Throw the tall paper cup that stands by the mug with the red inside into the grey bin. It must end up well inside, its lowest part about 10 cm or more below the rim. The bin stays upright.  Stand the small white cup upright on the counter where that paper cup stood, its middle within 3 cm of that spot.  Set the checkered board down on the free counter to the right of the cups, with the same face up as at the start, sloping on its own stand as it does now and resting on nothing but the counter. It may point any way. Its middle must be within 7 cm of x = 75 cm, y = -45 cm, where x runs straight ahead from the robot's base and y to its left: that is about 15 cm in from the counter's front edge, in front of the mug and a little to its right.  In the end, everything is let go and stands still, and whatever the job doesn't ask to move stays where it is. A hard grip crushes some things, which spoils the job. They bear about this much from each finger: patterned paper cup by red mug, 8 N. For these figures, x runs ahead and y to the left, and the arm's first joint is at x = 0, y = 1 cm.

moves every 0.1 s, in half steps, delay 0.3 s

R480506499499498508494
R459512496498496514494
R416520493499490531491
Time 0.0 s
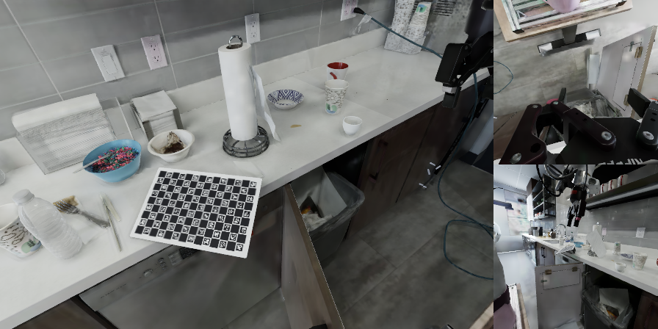C540 R597562354502598482404497472088e647490260

R385526492499488543495
R354530488500486555491
R338532487502486562495
R336530489505490568491
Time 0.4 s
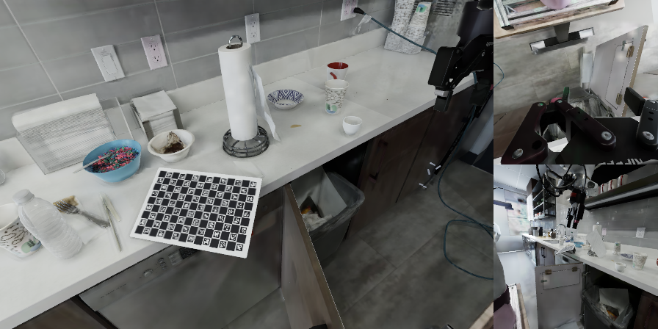C540 R590563354495598481405489471078e647490260

R339526491505494568494
R352526497506500566490
R359524502508504564495
R372530508511510559491
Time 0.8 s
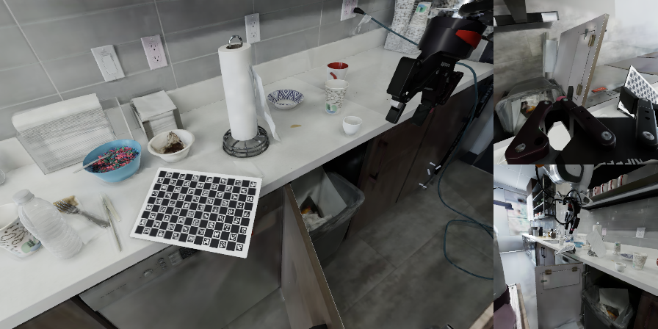C540 R565568352466592481415461465068e649490263

R381534513511512555495
R391544517512516549489
R400552522513520543494
R411566526514522536490
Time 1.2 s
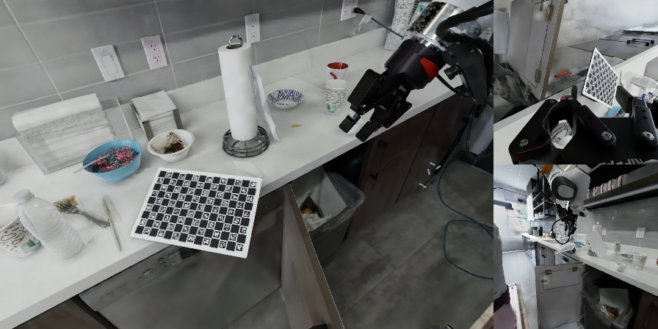C540 R545570352441579484429439465060e651489268

R419574527513524530495
R431586527514524522500
R438592528513524518500
R447582526512522512500
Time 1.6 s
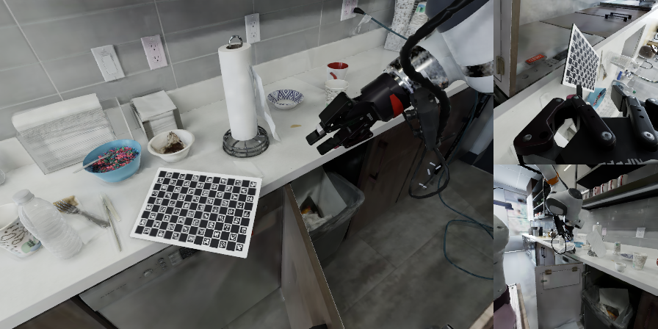C540 R527578353420559496444423469045e647487278

R456574527511518508500
R467554521510514502500
R472536516508508501500
R479516511506504501500
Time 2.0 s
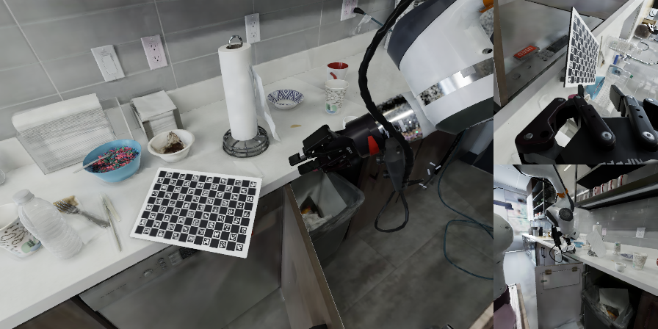C540 R519591354414550508450418472043e636485286

R483502511
R487494508
R489492508
R491492505
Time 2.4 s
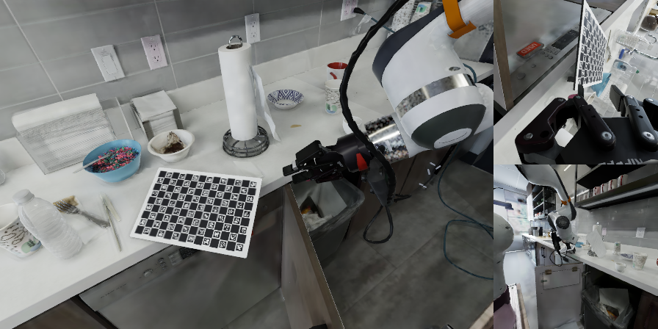C540 R517597355414550513449419473043e628486290

R493494505
R493494505
R493494505
R493494505
R493494505
R493494505
R492496503
R494498503
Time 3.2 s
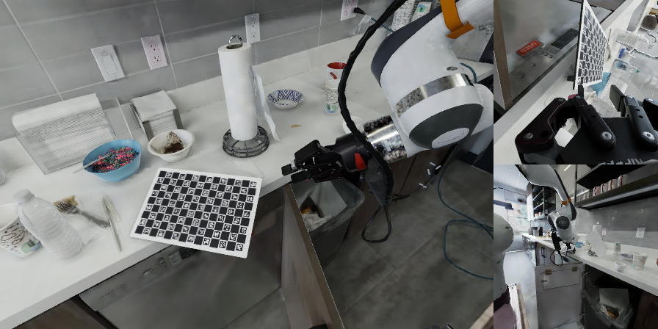C540 R516597356414549513449419473043e628486290

hold
hold
hold
R490524500499498508500
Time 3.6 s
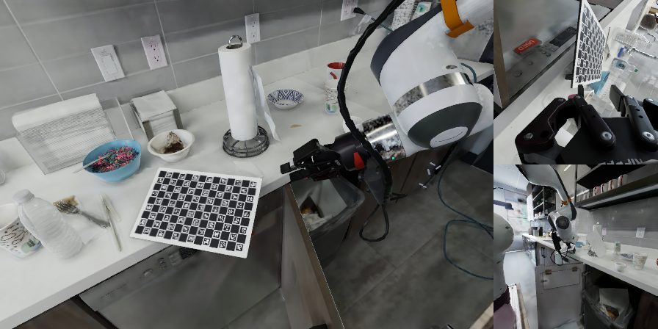C540 R516597356414549514449418472043e628486291

R481544497500496516500
R471576496498492529500
R470602501500490536500
R462606506499490535500
R455602509499492531500
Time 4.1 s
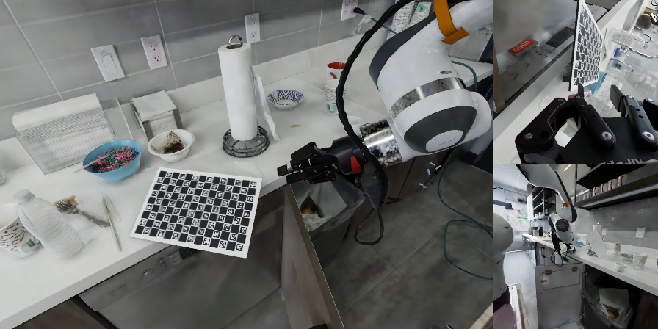C540 R513598355411544513454416471043e624487293

R445574509499494520500
R433548509500496512500
R431524509499498506500
R428508503
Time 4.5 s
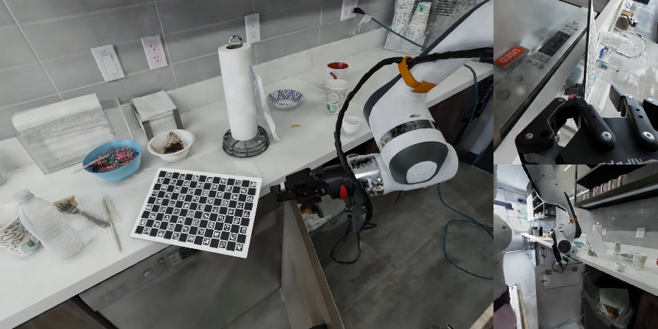C540 R507612354405528508470410469043e610492303

R433502498
R439504497
R461508498498500498460
R478510499498500498460
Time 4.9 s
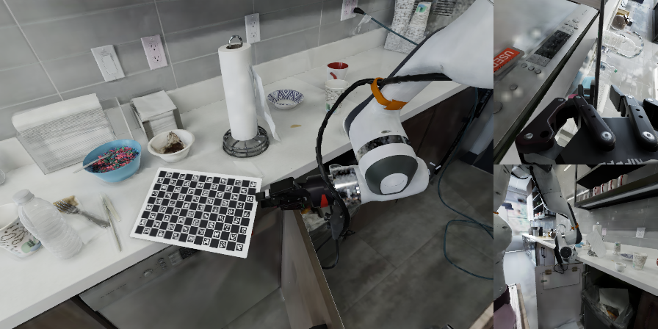C540 R498617355403525508474409469043e600497309

R492508499497500496460
R500506500497500496470
R502502500499500496480
R500500500500500498489
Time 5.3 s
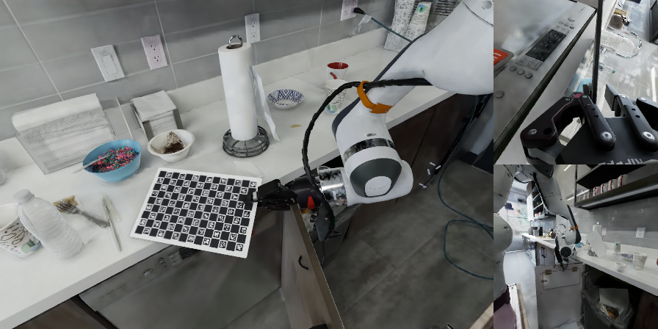C540 R491617355403523507476408469025e596499310

R502500500500500498489
R502500500500500498489
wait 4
R502480498
R502462500
R504438497
R506420497
R519402489496498503490
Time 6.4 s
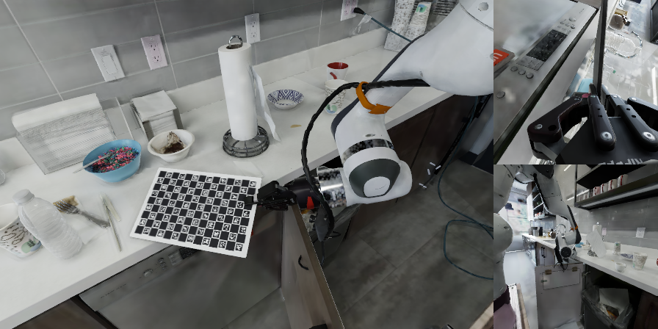C540 R491617355403523507476408469011e597499309

R534392483497496505491
R555392475495496509493
R565386465494494515493
R565394465495494517493
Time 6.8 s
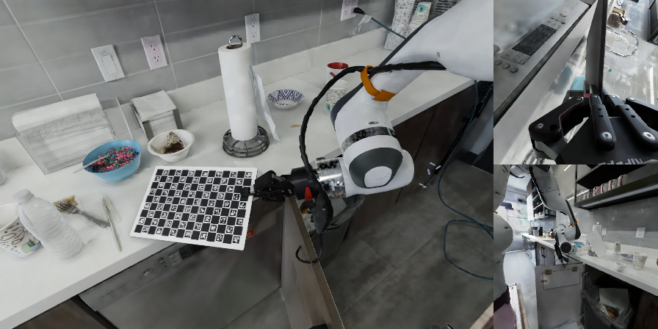C540 R490610355403523508476408468007e600496307

R558402467495494517493
R540418473494494515493
R525434478494494515493
R515448481494494513493
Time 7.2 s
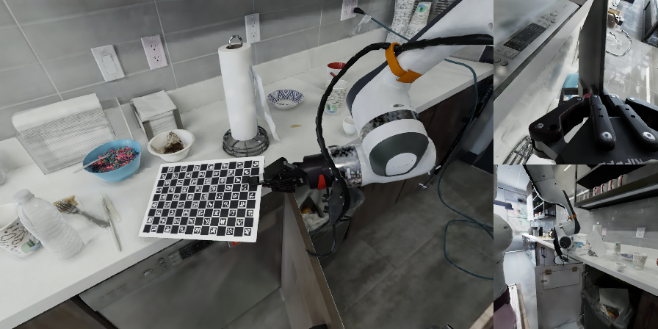C540 R496598353403521507478408467007e610491301

R510456486494494513493
R508460487494494511493
R508458489494494511493
R506458489494496513493
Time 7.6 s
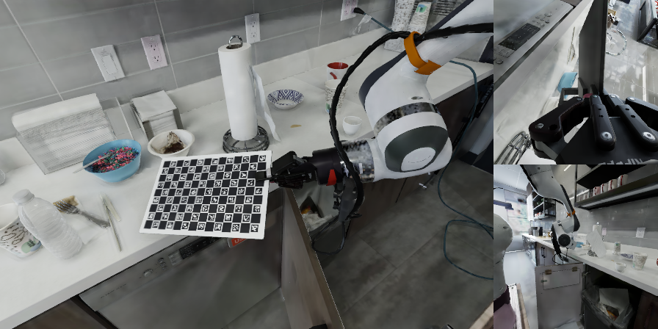C540 R499594352402520507479408467007e616489298

R507458491496496513493
R507458491496496513493
R507458491496496513493
R507456491496496513493
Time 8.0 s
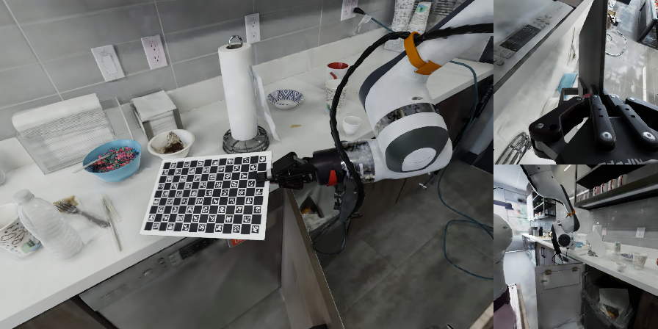C540 R499595351402520506479408467007e616489298

R507456491496496513493
R507460493496496511493
R507464493496496511493
R507468493495496509493
R505470491495496509493
R505470491495496509493
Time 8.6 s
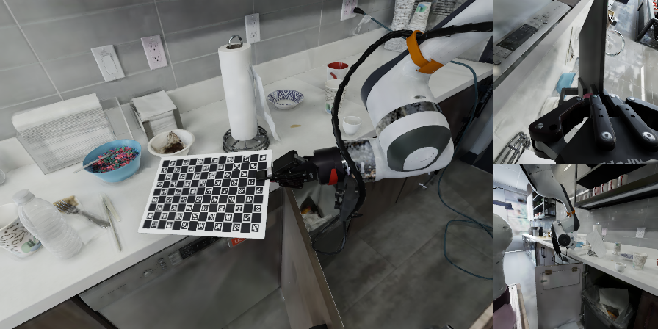C540 R499593351402519506480408467007e616488298

R505470491495496509493
R505470491495496509493
R505470491495496509493
R505472495497498509493
R506480497499498506493
R504490499
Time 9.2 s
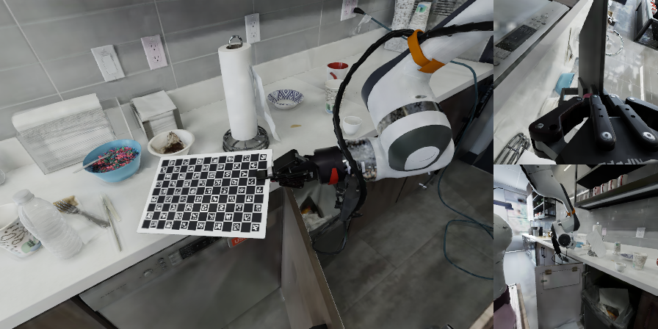C540 R500592351402518505482407468007e617488298

R502496500
hold
hold
hold
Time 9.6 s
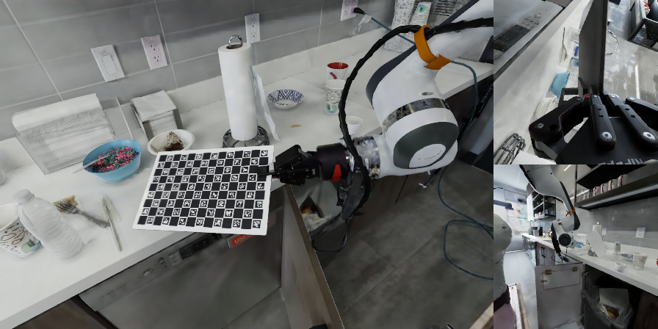C540 R500589350401515504485406468007e619488297

R521498491499496504493
R545498479499490508493
R588498464498482512493
R622496453499478516493
R654494462499478518493
R672490475499482518493
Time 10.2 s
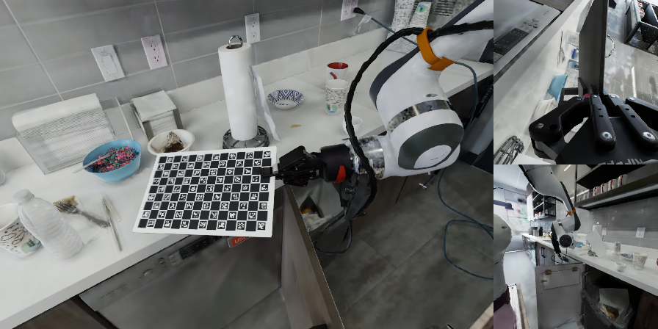C540 R503589348401513500488406468007e620488297

R677488507500490516493
R673488534502496514493
R665488561504502510493
R658492579505506507493
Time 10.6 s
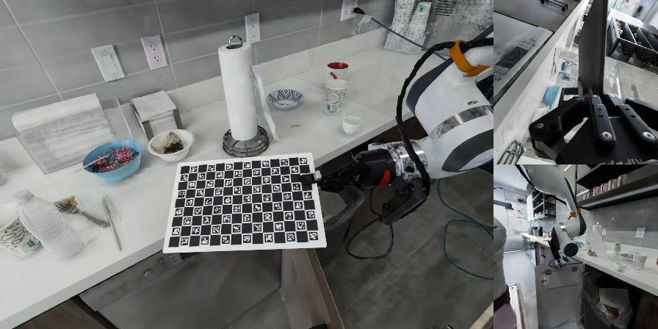C540 R525590343401505487499405469007e627487297

R652496592505510503493
R649500598505510503493
R648506606504508501493
R649510610502508500493
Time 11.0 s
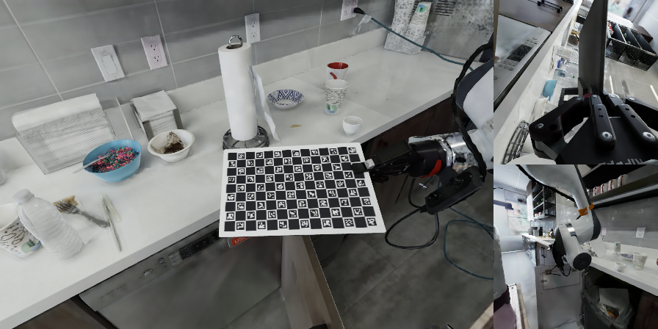C540 R552589349401501487504405470007e634487299

R651516612502506498493
R651520614500506498493
R652522616500506498493
R652524618497506496493
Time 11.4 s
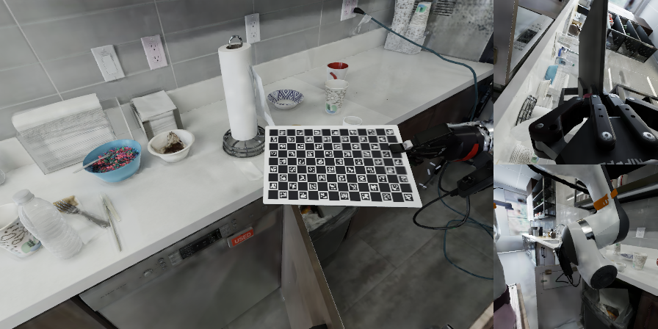C540 R575587362400499493503405468007e638488303

R651526622497508496493
R647526627497512496493
R642526634498516498493
R639526640500520498493
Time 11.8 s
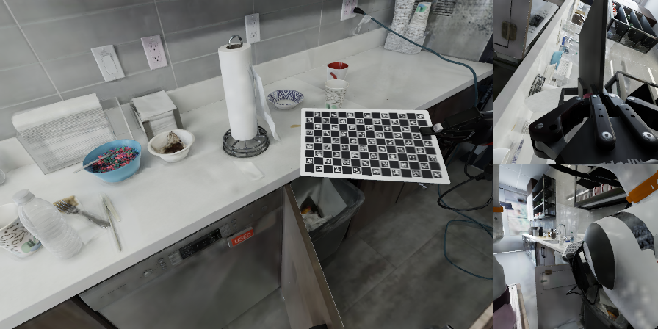C540 R597587376400499499502406467007e638492315

R631524652500526500493
R626524658500530500493
R619522664500534500493
R613522669500536502493
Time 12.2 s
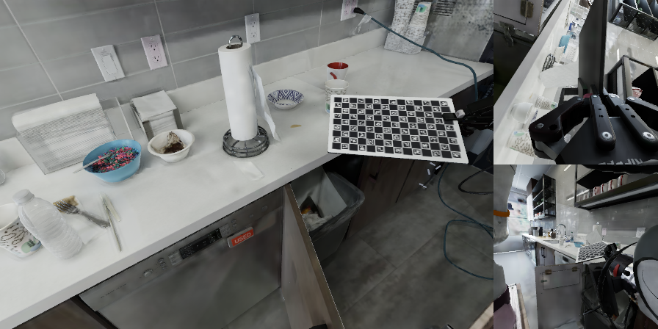C540 R619588392400500509497405468007e641498327

R610520671500538502493
R608522673500540502493
R608526675500542500493
R609528677500544498493
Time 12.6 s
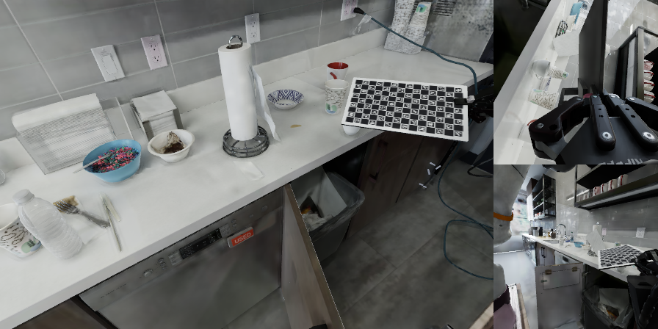C540 R638589413404501528490405469007e645505336

R605532680500544498493
R601536683500544500493
R578554688500542500493
R558572693500542500493
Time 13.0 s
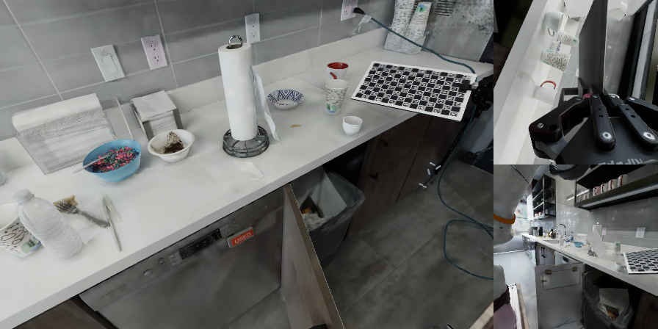C540 R654589434412500548485405472007e649511342

R510600681500534500493
R469622665500526500493
R451630629500516500493
R451630601500512500493
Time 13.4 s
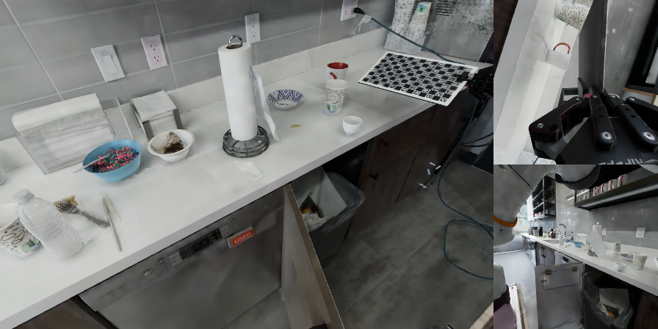C540 R666592457425500566479405476007e651519347

R470612569502508498493
R487594547503508495493
R501572534505508495493
R505558530505508495493
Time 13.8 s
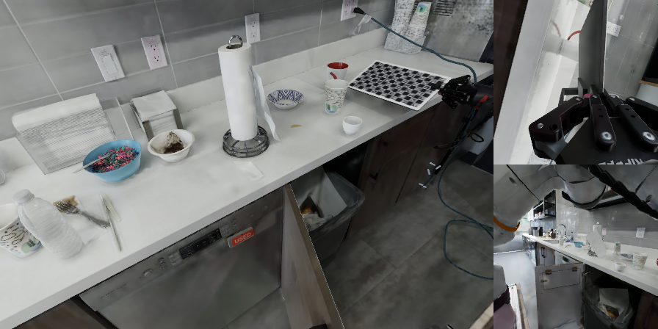C540 R660607472429500571479405479007e649529354

R505544530506508497493
R502534528506508497493
R500530528506508497493
R500528526506506497493
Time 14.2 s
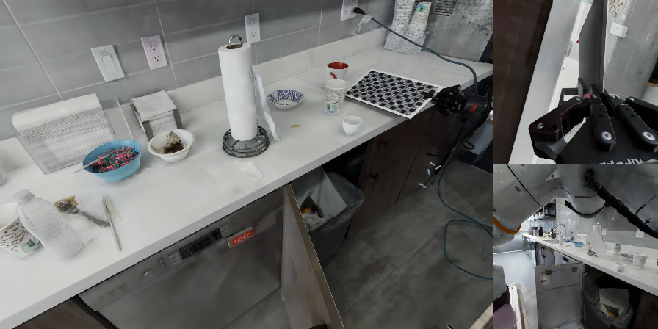C540 R659615474429501571478405480007e649534357

R500528526506506497493
R500528526506506497493
R500530524506506497493
R500530524506508497493
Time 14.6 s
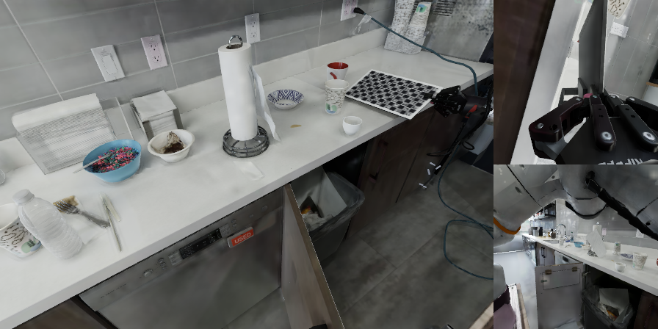C540 R659615474430501571478405480007e650535358

R499528520504506499493
R501522518504506499493
R500518516504506497493
R500516516504506497493
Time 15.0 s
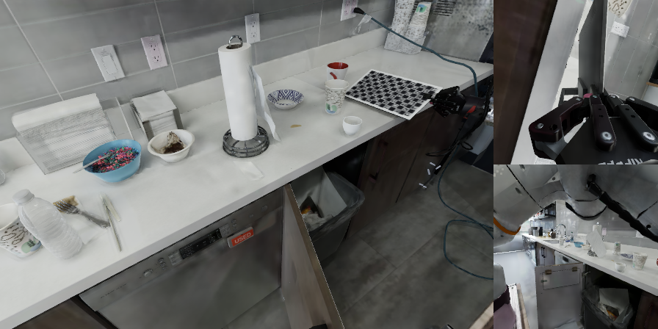C540 R659616475430501571477405479007e650536358

R500516516504506497493
R500516516
R500516516
R498516512
R499512508
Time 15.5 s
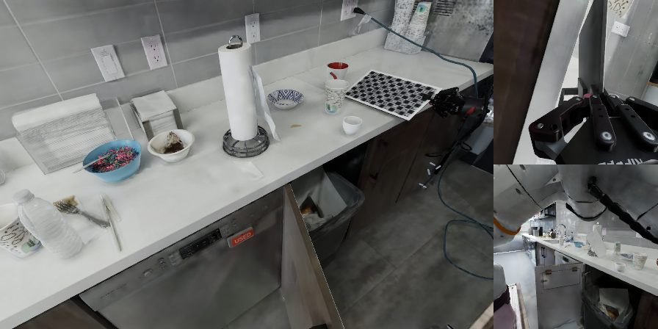C540 R659617476430501572477405479007e650537358

R501512504
R502510502
R502510502
R502510502
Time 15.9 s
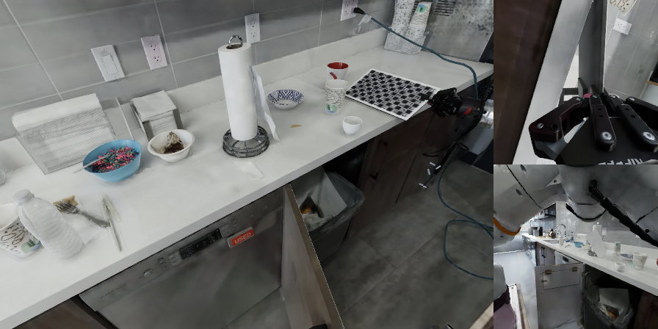C540 R659617477432500573476405477007e650538358

R502510500
R502510500
R502510500
R502510500
R502510500
R502510500
R502510500498500500524
R500510500498500500524
R500510500498500500522
R499514496496498499513
R497514496
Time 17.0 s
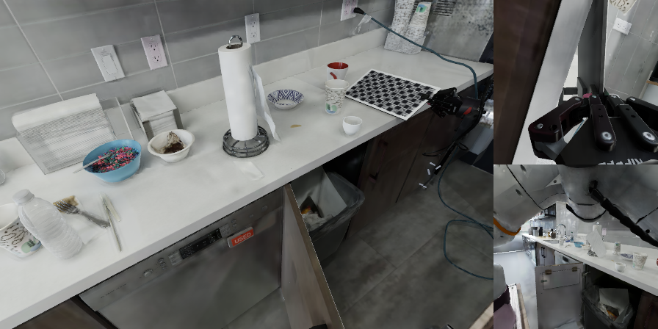C540 R659617478432499573477406477013e650538358

R497512496
R497510496
R497510496
R497510496
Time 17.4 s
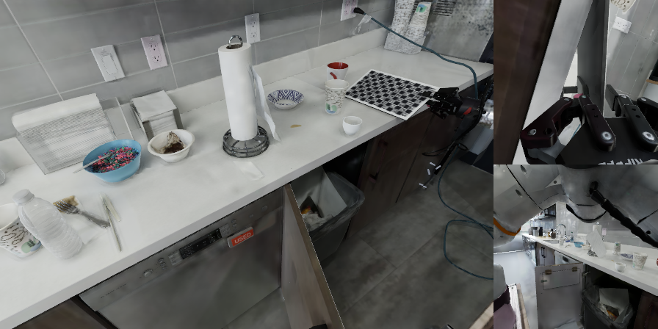C540 R659618478432499574477406477031e651538359

R497510496
R497508496
R497506496
R517500477
R536496458
R555480423489500508505
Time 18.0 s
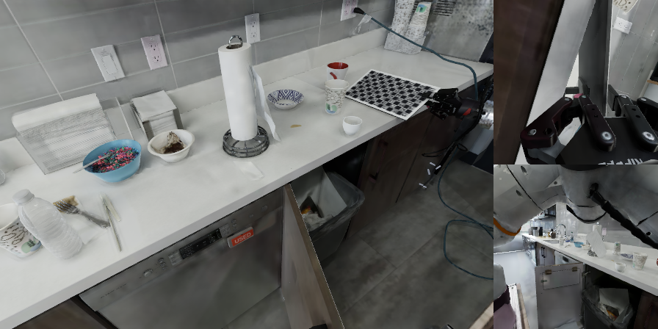C540 R659619478432499573477405477031e651539359

R564464391482502515505
R520436383457504535517
R468408388435508553514
R416390400419508565524
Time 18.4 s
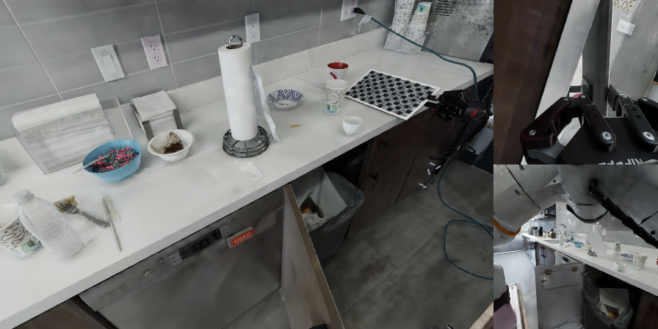C540 R664620474432503573476405481034e652537357

R385386409408510569515
R367396415402512570526
R364406418399514568518
R354426432401516566518
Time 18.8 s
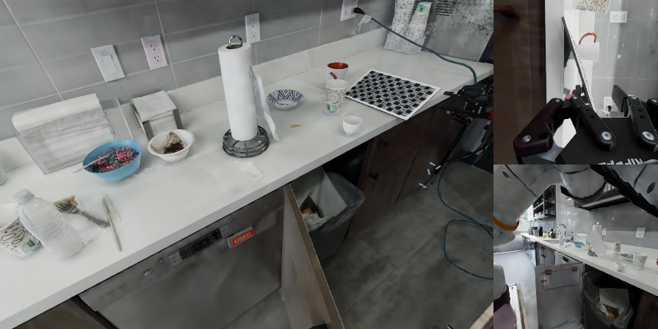C540 R665612461431510572499401512054e651524350

R346442445403518566509
R332472474408520559511
R324496499415520552500
R321518522422520543500
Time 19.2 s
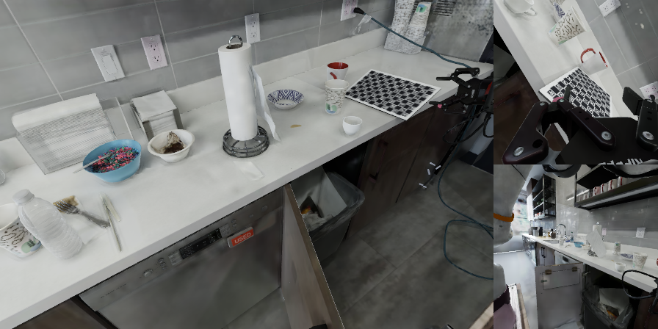C540 R649601456430521568526419553077e643507339

R324532538427520538500
R343532547435518535500
R362532552442518531500
R398532548455516525500
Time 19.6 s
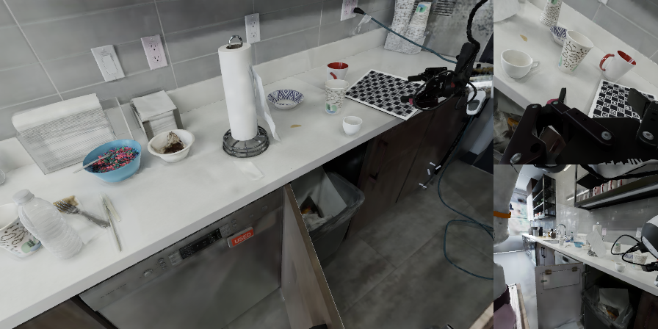C540 R621599458429534562550463578088e634501332

R425530540465514520500
R459524525478510514500
R480516513487506508500
R493508505493504505500
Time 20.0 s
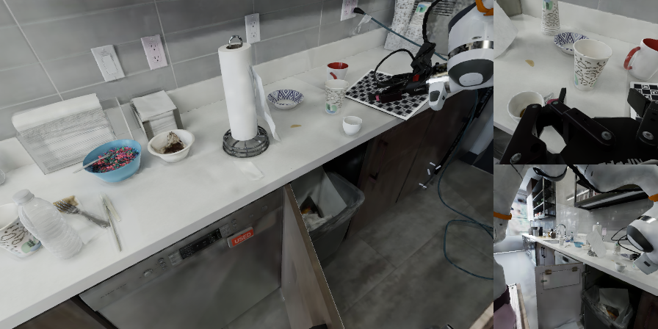C540 R600602464428541556559492581088e627504335

R496504501495504505500
R495502497497502505500
R495504495
R495504495
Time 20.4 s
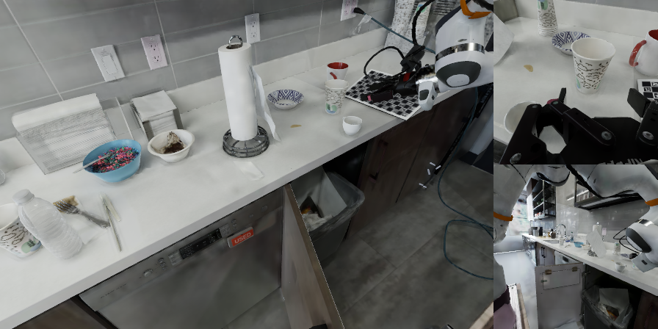C540 R597604467428542556561498579088e625506338

R495504495
R495504495
R495504495
R495504495
R495502495
R495500497
R493498497
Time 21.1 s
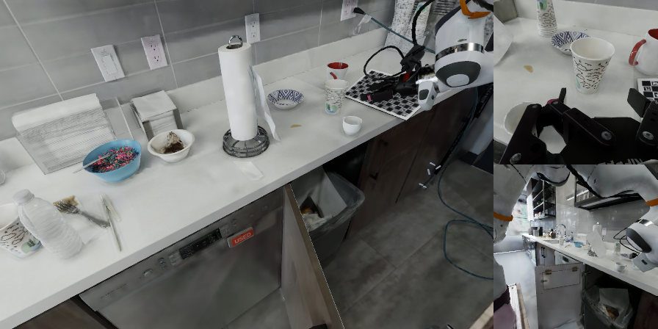C540 R597604467428542556561499579088e625506338

R495498497
R495496497
R497498496
R497498496
R481510511
R468522525
R447540547
R433556565
R429562574
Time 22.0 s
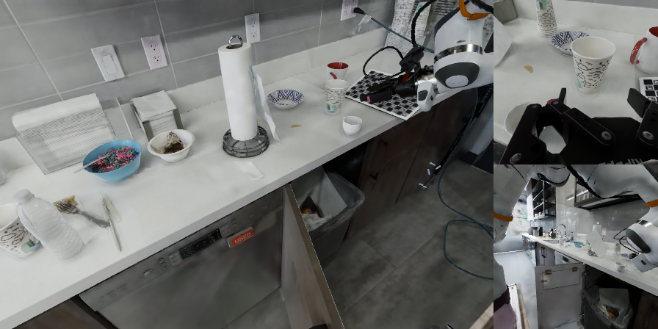C540 R596605467428542556562501579088e625507339

R431560576
R438552570
R443540566
R451532560
